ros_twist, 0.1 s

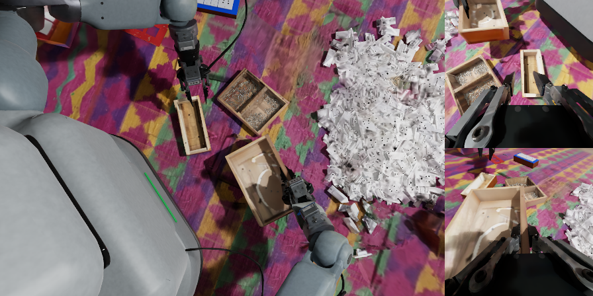R 375 -129 105, 16 73 -67, 99 -13 11, 14. L 274 179 120, -28 -67 -69, -93 38 1, 38. Camera 206 -47 1233, 4 6 -100, 83 -55 0

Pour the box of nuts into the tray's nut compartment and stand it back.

right_twist: {linear: {x: 0.068, y: 0.103, z: 0.128}, angular: {x: -0.28, y: -0.52, z: 0.32}}
right_gripper: {position: 0.000}
left_twist: {linear: {x: 0.000, y: 0.000, z: 0.000}, angular: {x: 0.00, y: 0.00, z: 0.00}}
left_gripper: {position: 0.038}
